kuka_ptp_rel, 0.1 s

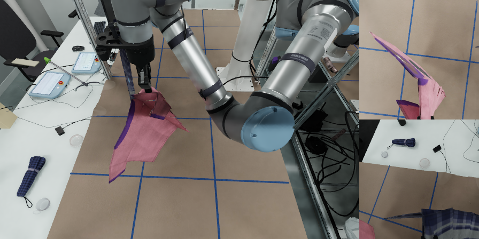R joints 50 22 34 -85 118 51, 671 268 602, 28 30 -91, 24 -94 -24, 12. L joints -110 -125 -109 -18 -133 20, 497 700 587, 0 0 -100, 10 -99 0, 12. Camera 379 1116 1001, 3 -58 -81, -100 -3 -1

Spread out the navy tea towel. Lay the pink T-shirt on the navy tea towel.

R: PTP_REL {A1 0.07, A2 0.16, A3 -0.44, A4 0.03, A5 0.32, A6 -2.51}
R: GRIP(0.2)
L: GRIP(0.0)
